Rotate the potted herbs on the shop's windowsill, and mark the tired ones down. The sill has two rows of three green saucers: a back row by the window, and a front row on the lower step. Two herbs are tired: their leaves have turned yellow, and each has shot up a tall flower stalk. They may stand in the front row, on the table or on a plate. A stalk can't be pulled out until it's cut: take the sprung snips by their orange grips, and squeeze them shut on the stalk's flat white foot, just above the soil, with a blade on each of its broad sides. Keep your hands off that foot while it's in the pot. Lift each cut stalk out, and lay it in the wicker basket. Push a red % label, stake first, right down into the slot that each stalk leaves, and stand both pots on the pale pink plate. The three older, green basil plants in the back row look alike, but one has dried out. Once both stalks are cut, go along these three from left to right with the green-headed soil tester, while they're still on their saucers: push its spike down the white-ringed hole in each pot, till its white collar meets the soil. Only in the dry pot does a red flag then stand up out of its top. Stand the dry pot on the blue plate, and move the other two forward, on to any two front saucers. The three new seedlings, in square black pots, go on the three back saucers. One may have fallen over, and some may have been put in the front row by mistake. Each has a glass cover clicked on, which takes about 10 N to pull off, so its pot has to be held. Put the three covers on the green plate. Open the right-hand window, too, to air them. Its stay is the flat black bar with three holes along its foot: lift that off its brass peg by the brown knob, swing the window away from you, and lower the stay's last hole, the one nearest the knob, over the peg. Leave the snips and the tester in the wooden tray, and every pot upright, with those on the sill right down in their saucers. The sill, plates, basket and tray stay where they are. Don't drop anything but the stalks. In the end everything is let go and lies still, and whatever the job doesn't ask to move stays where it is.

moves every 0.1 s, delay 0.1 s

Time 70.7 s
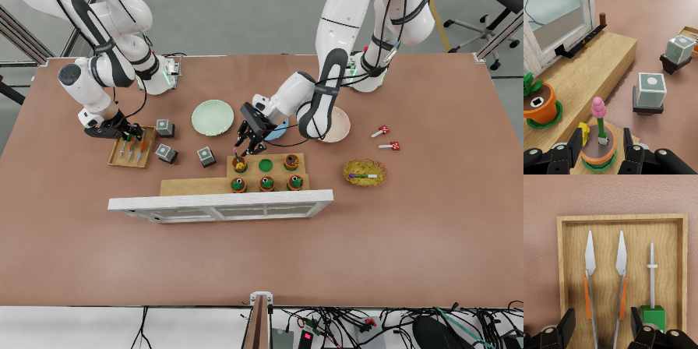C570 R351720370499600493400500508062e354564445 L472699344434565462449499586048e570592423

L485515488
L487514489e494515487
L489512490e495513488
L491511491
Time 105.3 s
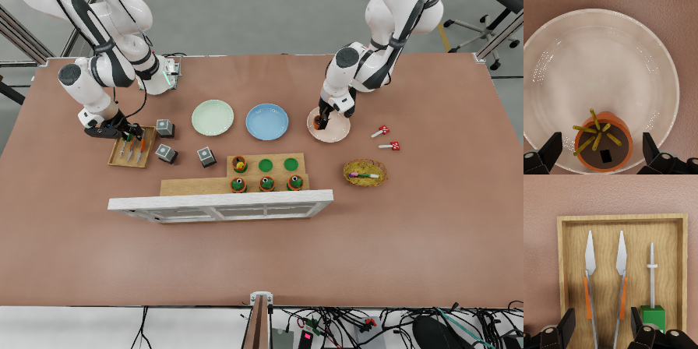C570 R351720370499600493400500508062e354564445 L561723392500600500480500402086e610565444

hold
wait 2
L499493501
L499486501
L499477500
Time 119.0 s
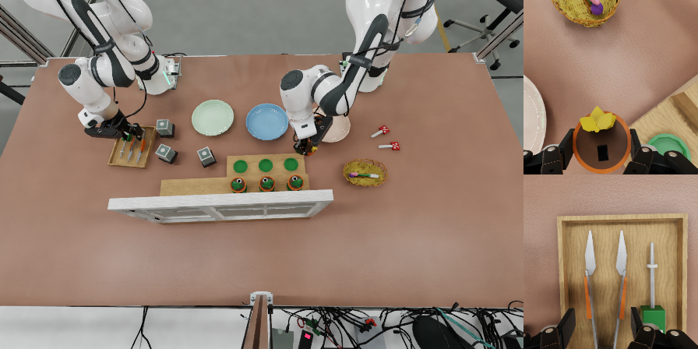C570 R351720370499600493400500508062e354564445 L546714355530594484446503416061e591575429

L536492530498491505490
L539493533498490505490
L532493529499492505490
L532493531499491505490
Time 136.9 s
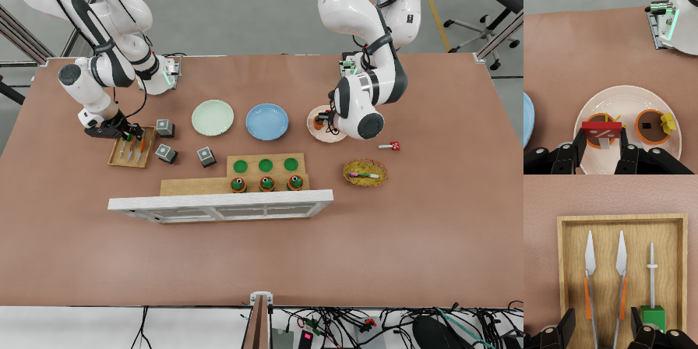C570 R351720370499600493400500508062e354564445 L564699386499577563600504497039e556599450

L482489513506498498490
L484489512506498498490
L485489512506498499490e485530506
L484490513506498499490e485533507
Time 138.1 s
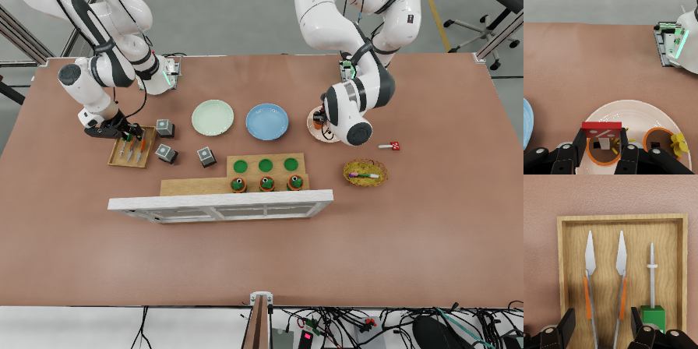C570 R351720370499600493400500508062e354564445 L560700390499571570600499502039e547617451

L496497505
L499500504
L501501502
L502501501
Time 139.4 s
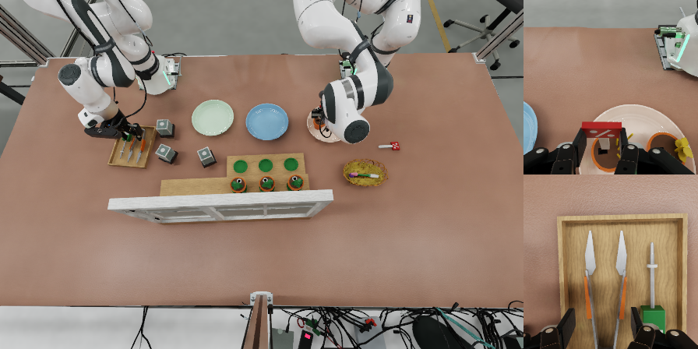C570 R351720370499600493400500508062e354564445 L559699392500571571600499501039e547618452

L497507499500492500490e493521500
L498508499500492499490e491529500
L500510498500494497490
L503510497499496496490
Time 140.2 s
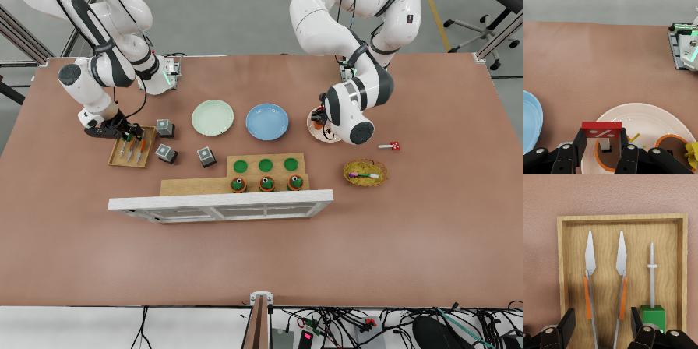C570 R351720370499600493400500508062e354564445 L558702392493571570600501509039e544625453

hold
hold
hold
hold
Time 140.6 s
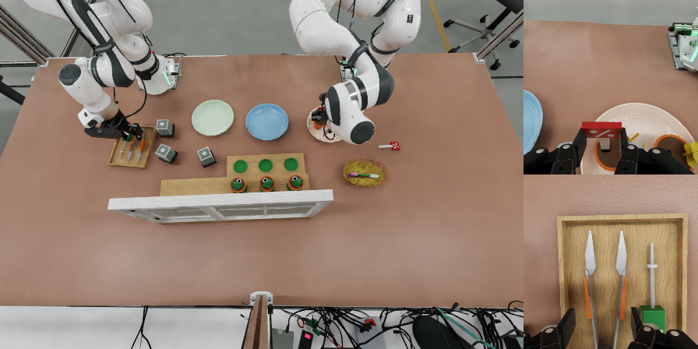C570 R351720370499600493400500508062e354564445 L558702392493571570600500510039e544626453

hold
L499502499
L499503499
L499504499e497517499
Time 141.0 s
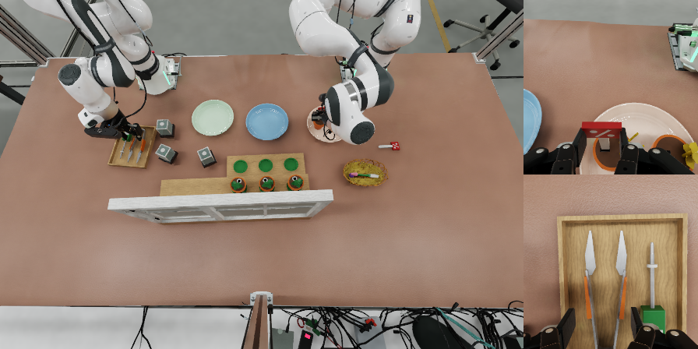C570 R351720370499600493400500508062e354564445 L558702391493571570599499510039e544627453

L499505500e496521499
L501508499
L503511498
L503510499
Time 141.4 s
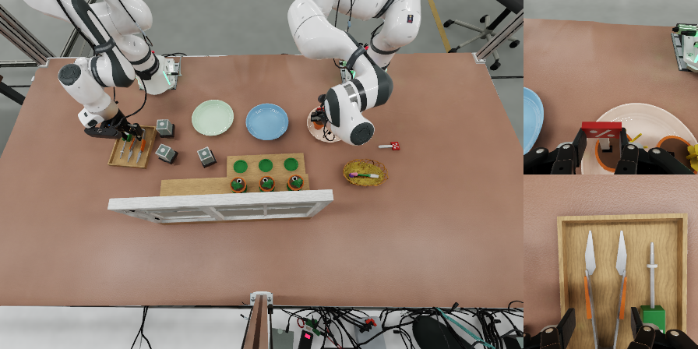C570 R351720370499600493400500508062e354564445 L557703392492571570599499512039e543631452

L502510499
L501510500
L500510501
L501508501
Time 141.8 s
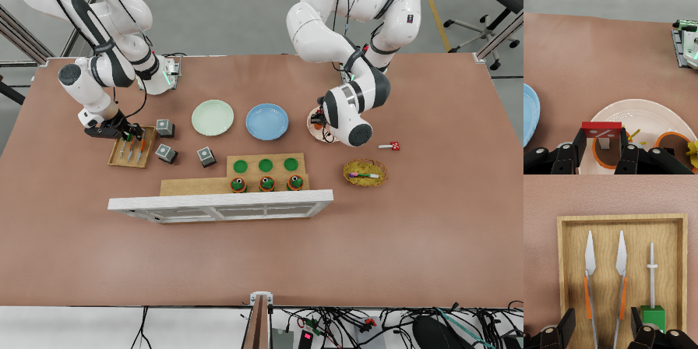C570 R351720370499600493400500508062e354564445 L558705391493571570599498512039e543634453

L501506500
L502505500
L502505500
L501505500
L501505500
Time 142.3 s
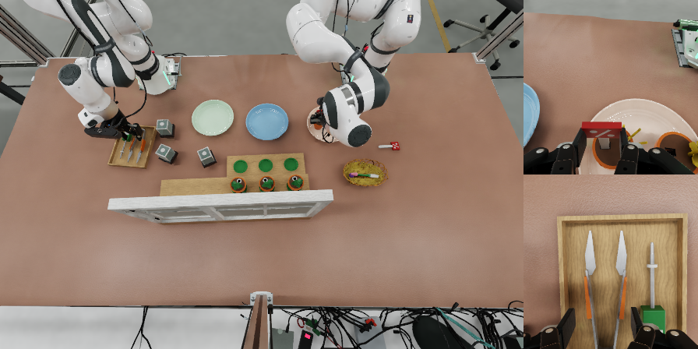C570 R351720370499600493400500508062e354564445 L557706391493571570599498512039e543634453

L500500500500500500490
hold
hold
hold
L500500500500500500515
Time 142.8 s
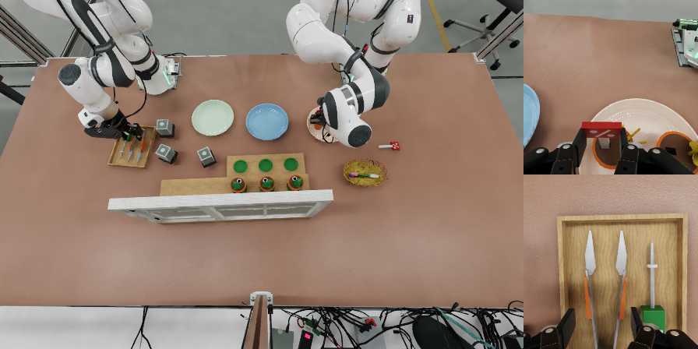C570 R351720370499600493400500508062e354564445 L557706391493571570599499512040e543634452

L500500500500500500515
L500500500500500500515
L500500500500500500508
hold
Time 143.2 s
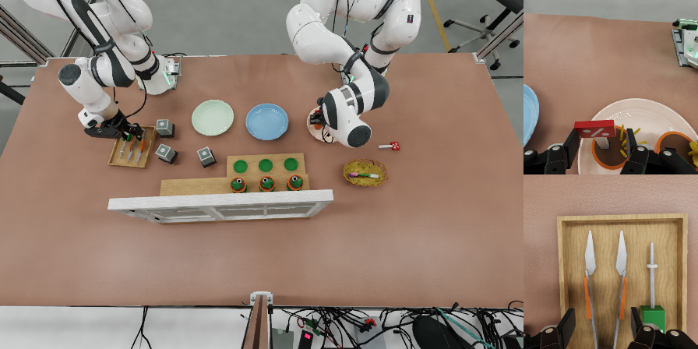C570 R351720370499600493400500508062e354564445 L558706391493571570599498511054e543634452

L499498499
L499497500
L499497500
L499497500
L499497500
L499497500
L499492495
L500486490
L501480484
L502476481
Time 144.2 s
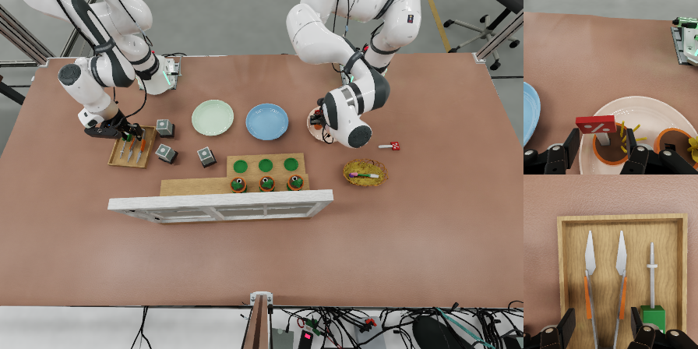C570 R351720370499600493400500508062e354564445 L558706389493572569599499511054e543634451

L507476480498503504500e502494483
L511478482495506508500e502494488
L518487489492511512500
L522495496489513515500
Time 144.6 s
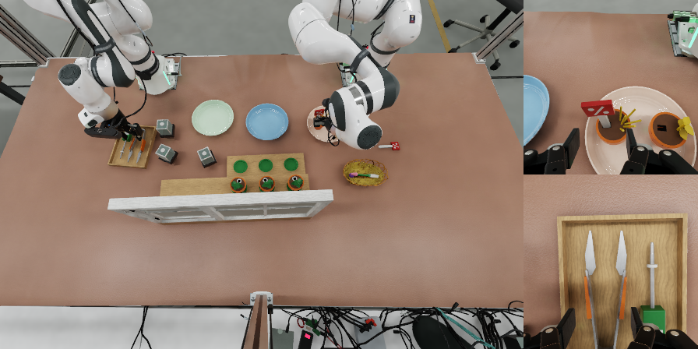C570 R351720370499600493400500508062e354564445 L559700382491575566600504509054e543631447

L525503501487515516500
L526507503485515517500
L525508505484515518500e501485528
L523508505483515518500e502482528
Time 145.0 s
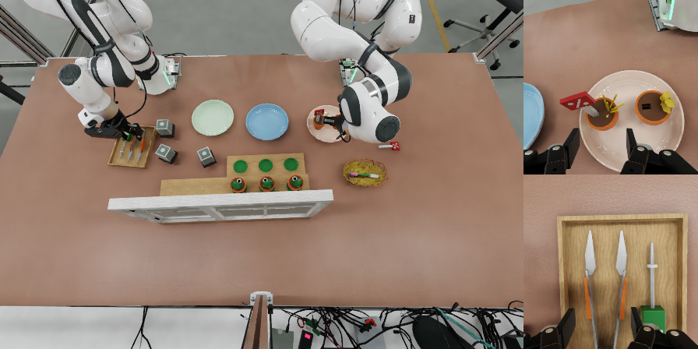C570 R351720370499600493400500508062e354564445 L567700379489581558598519492054e544630448

L521507505482514519500
L519506504482514521500
L519506503482513521500
L521507502481513521500
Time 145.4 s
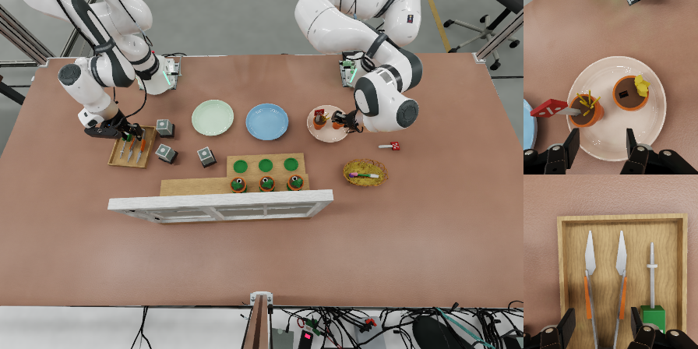C570 R351720370499600493400500508062e354564445 L575702378483587546591533473054e544627452

L522507501481513520500
L522507500480513519500
L523507499480513519500e506479505
L523506499479513519500e507476500
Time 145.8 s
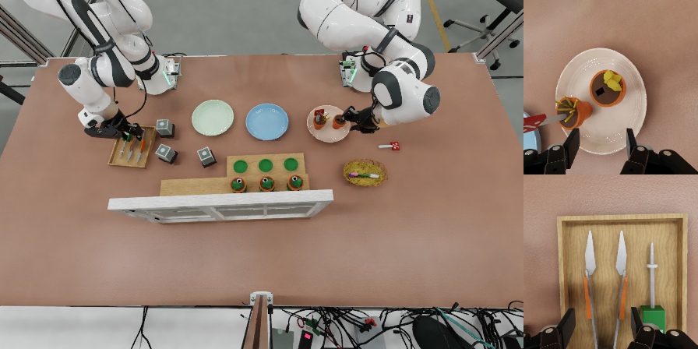C570 R351720370499600493400500508062e354564445 L583705377472590534579542454054e545624453

L523506498479513519500
L524505497479513520500
L527505494479512520500
L529506492478512519500
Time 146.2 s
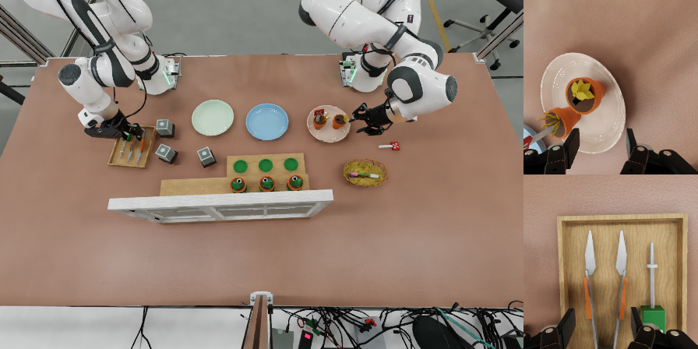C570 R351720370499600493400500508062e354564445 L592707377461590521563543435054e546619450

L532507491478511519500e520467456
L533509491478511518500e526464449
L534511490477511518505
L535511489477511518505
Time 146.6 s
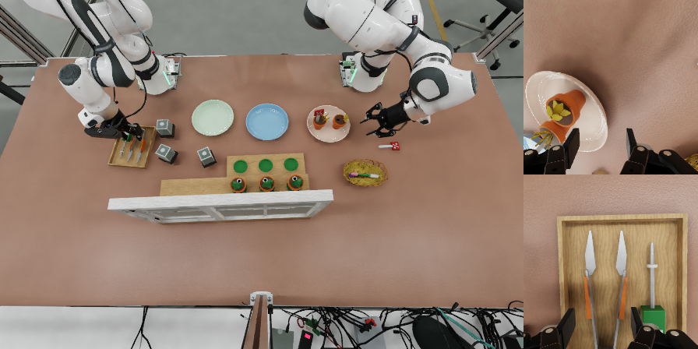C570 R351720370499600493400500508062e354564445 L604710375449586509548536420054e551613437

L523507491483507513505
L525507489484507511500
L527508487483508510500e543479451
L526509487484509508500e542484454
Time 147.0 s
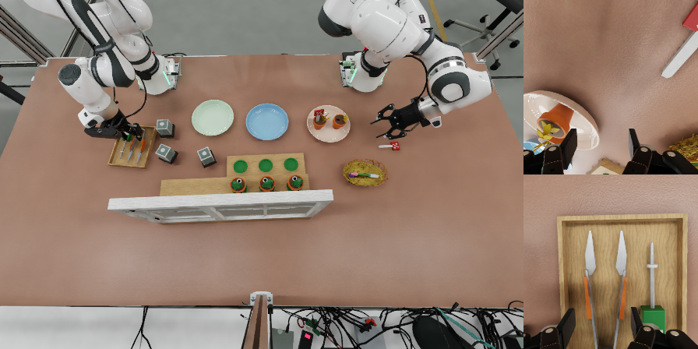C570 R351720370499600493400500508062e354564445 L614712374439579499537527411059e561607420

L532510487485509508500
L536510486485509507500
L540511487486510507500
L531508491490509505500
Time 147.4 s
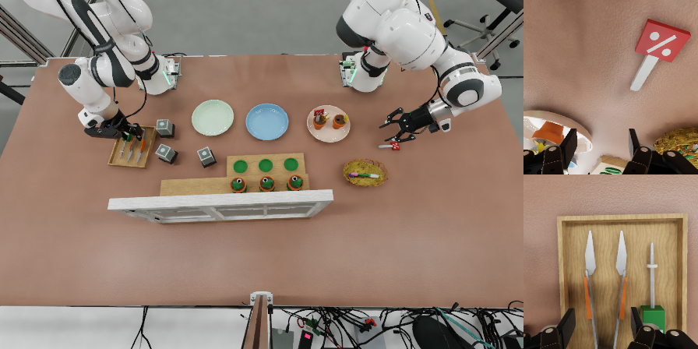C570 R351720370499600493400500508062e354564445 L625716371434574492528515405059e573604406

L531507493492510505500e547499466
L531507494493512504500e545502469
L531507494493513504500
L529507494494512503500
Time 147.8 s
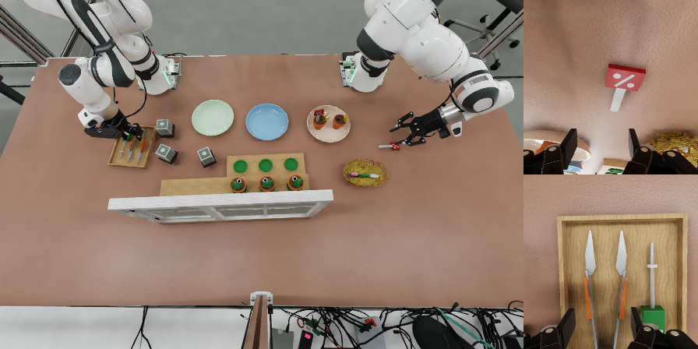C570 R351720370499600493400500508062e354564445 L637719369431572491520507402059e587605395

L525506495496511503500
L520505497497510502500
L515505500499510502500
L511505502500509502500
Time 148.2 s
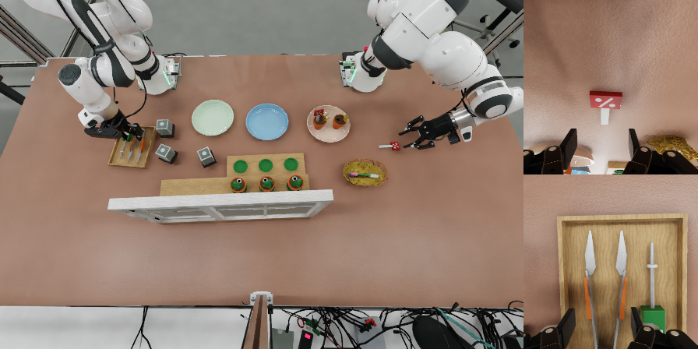C570 R351720370499600493400500508062e354564445 L646721366430571492512501401059e597607389

L509505503500508502500
L508506504501507502500
L507506506501507501500
L507507507501507501500
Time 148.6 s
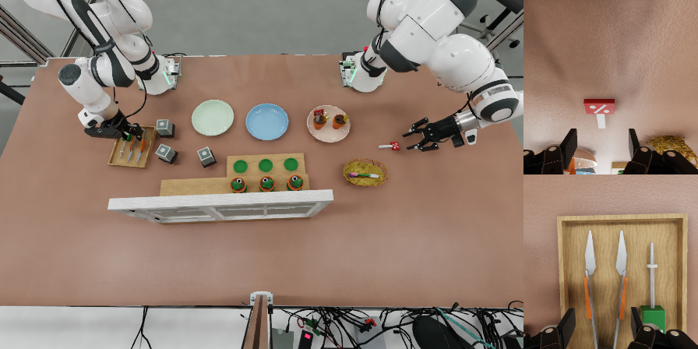C570 R351720370499600493400500508062e354564445 L650721365430571494507499400059e601607387

L508507507502507501500
L506508507502507501500
L504507508502506501500
L502507509503505501500
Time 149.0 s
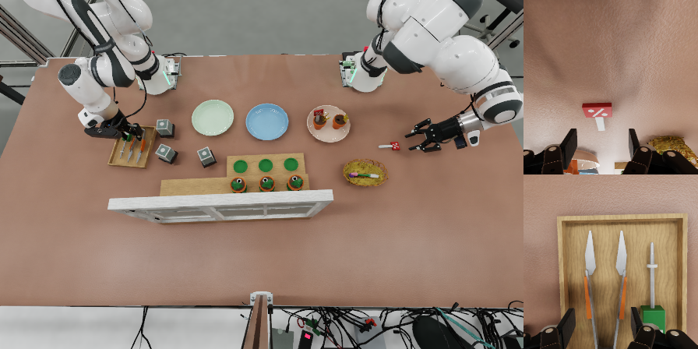C570 R351720370499600493400500508062e354564445 L652721364430571495504498400059e603608386

L500507510503504501500e495521491
L500507510503504501500
L500507509503504501500
L502507508503503500500
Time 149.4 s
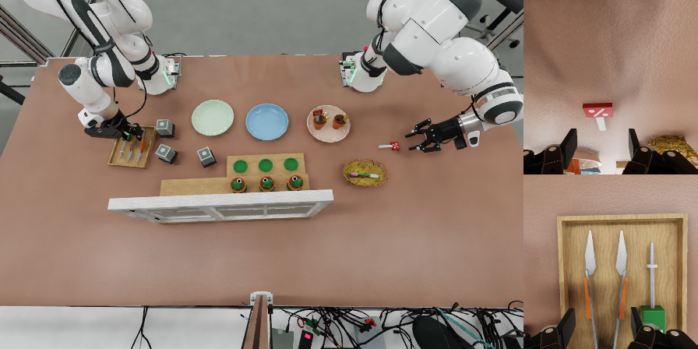C570 R351720370499600493400500508062e354564445 L652721364429570497503498400059e603609385

L503506506502502500500
L502503504
hold
L500498498
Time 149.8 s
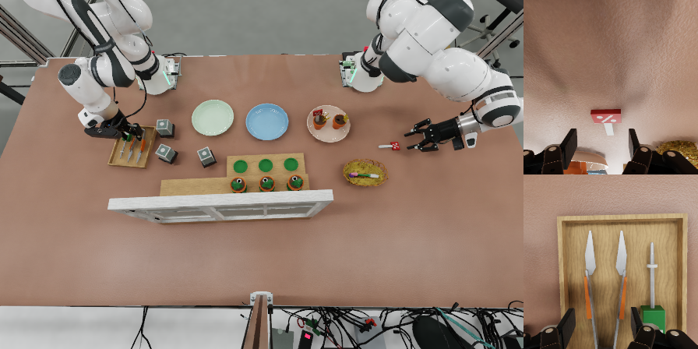C570 R351720370499600493400500508062e354564445 L652724367429570501500501400059e603613383

L499497497
L499496497
L499497497
L499497497
L498497497
L498498497
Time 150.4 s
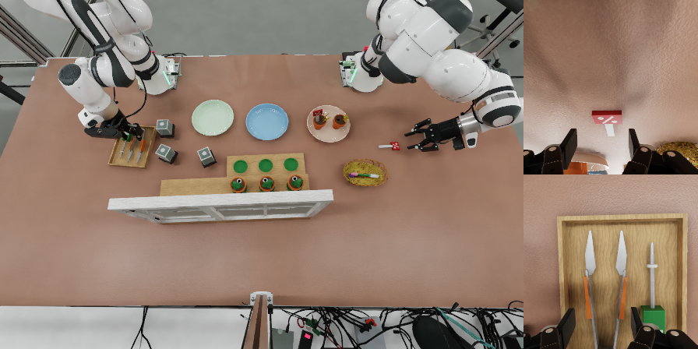C570 R351720370499600493400500508062e354564445 L653723367429571501500501400059e602614383

L498498498
L498498498
L498498498
L498498498
L498499499
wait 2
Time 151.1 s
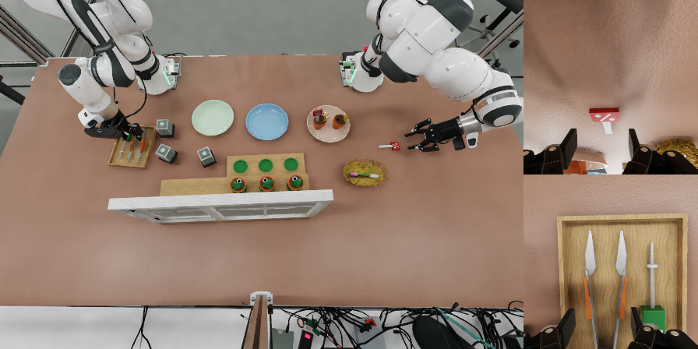C570 R351720370499600493400500508062e354564445 L652723366429570500500500400059e603613383

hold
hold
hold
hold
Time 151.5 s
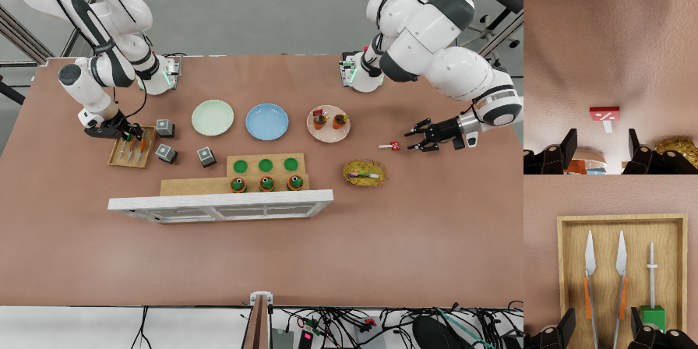C570 R351720370499600493400500508062e354564445 L652723366428570500501500400059e603613384

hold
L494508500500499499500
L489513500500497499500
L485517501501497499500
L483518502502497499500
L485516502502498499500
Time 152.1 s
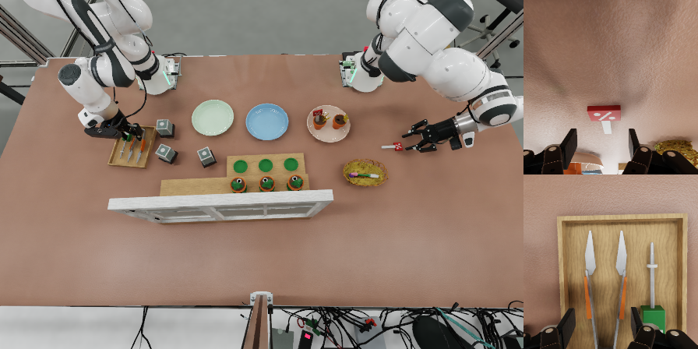C570 R351720370499600493400500508062e354564445 L650725366428569497503499400059e602613384

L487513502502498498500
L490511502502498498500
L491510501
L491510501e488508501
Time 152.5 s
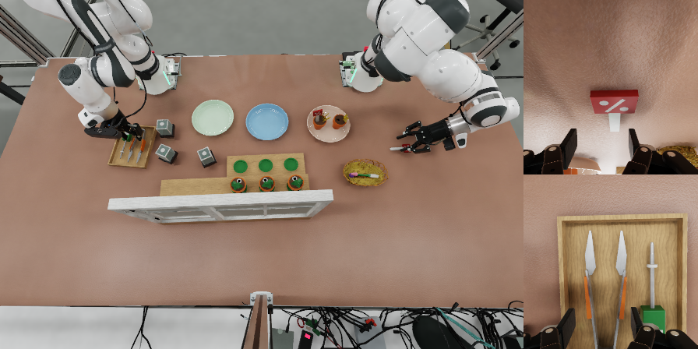C570 R351720370499600493400500508062e354564445 L647728366428569495505499400059e600614384

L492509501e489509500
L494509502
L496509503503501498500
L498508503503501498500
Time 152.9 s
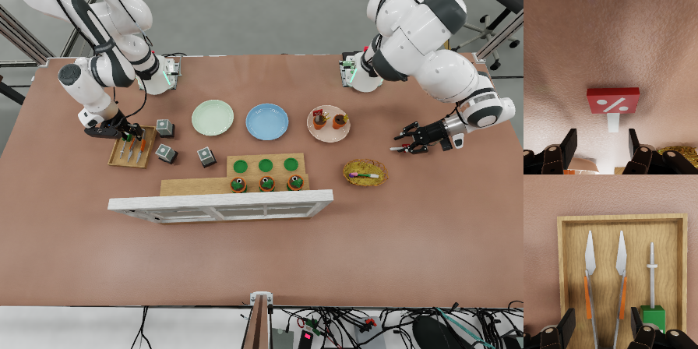C570 R351720370499600493400500508062e354564445 L644729365428569494506498400059e598614385

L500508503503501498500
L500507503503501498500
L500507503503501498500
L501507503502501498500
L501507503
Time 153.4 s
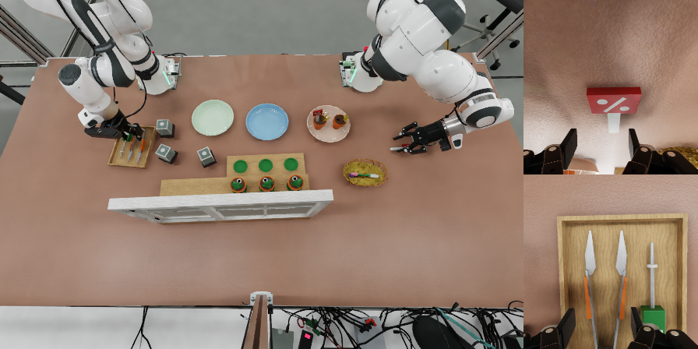C570 R351720370499600493400500508062e354564445 L644730365428569495506499400059e598614385

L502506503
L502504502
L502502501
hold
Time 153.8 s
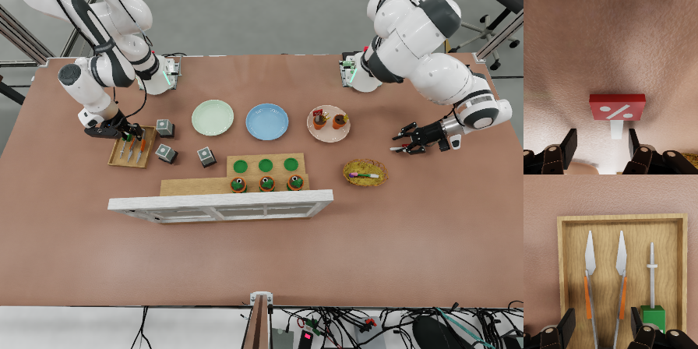C570 R351720370499600493400500508062e354564445 L644731366429571496506500400059e597616384

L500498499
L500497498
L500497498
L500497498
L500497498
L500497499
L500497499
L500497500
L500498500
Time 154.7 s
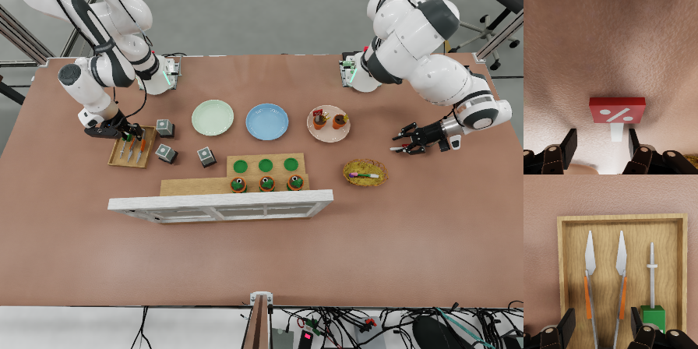C570 R351720370499600493400500508062e354564445 L644732366430571497505500400059e596616384

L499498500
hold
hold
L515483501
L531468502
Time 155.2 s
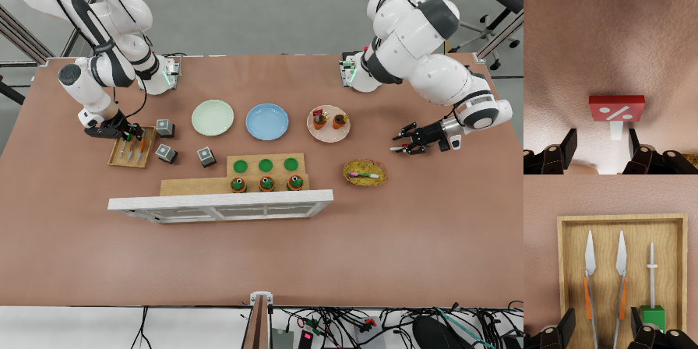C570 R351720370499600493400500508062e354564445 L644731366429571496506500400059e597616384

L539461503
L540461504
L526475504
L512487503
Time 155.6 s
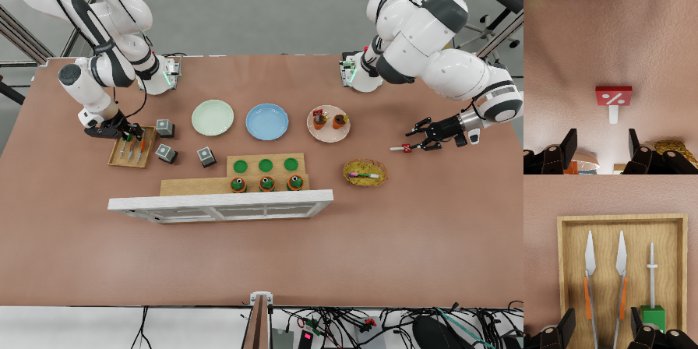C570 R351720370499600493400500508062e354564445 L655721366430571495507500400059e601615383

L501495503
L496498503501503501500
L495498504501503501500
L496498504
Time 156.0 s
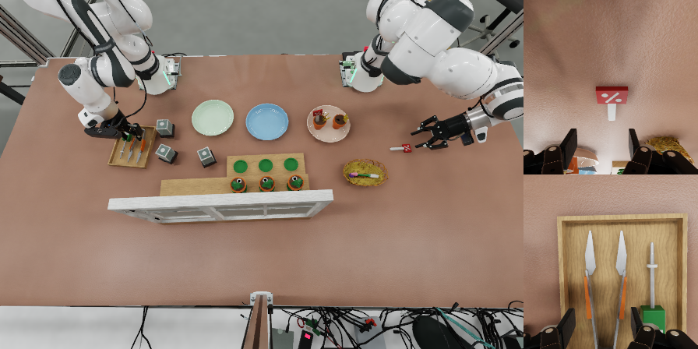C570 R351720370499600493400500508062e354564445 L658719366430571494507499400059e604614383

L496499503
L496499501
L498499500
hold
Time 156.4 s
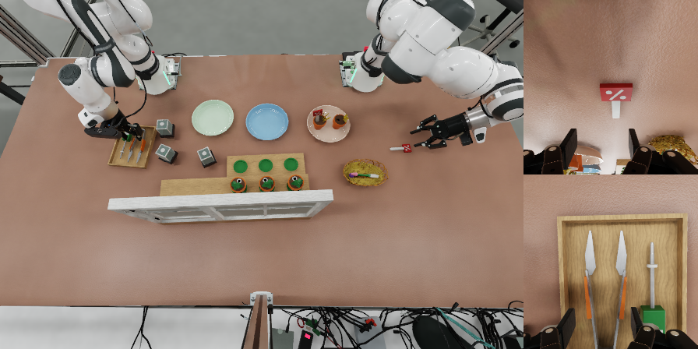C570 R351720370499600493400500508062e354564445 L656719367429570497505500400059e604613383

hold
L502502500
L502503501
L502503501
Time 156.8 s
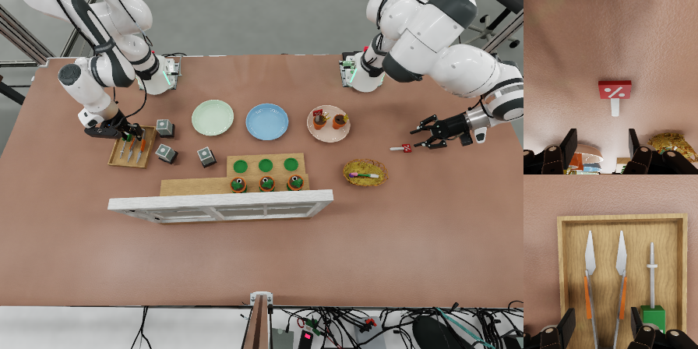C570 R351720370499600493400500508062e354564445 L656718367429570497505500400059e604612383

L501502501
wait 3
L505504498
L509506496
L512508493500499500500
